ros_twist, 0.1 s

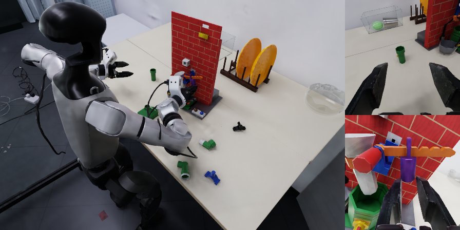R 391 -44 118, 98 21 -5, 22 -89 40, 18. L 262 231 120, 95 -19 -25, -23 -96 -14, 59. Camera -118 -534 683, 44 54 -72, 77 -64 0

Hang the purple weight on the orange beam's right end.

right_twist: {linear: {x: 0.003, y: -0.022, z: 0.013}, angular: {x: 0.00, y: 0.00, z: 0.00}}
right_gripper: {position: 0.000}
left_twist: {linear: {x: 0.000, y: 0.000, z: 0.000}, angular: {x: 0.00, y: 0.00, z: 0.00}}
left_gripper: {position: 0.060}
